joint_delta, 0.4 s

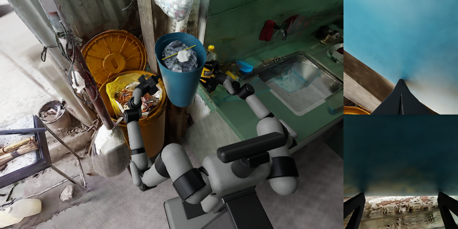R joints -6 41 -3 -123 -30 -25 -20, 577 -90 250, 65 76 7, 5 -14 99, 89. L joints -5 24 9 -118 8 -4 -59, 596 116 257, 52 -86 1, -69 -42 -59, 0. Torso joints 709. Base. Camera -112 254 991, 53 -15 -83, -28 -96 -1

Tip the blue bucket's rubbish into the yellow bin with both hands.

R454441423507483557446499 L514521568527538471471500 B500500500
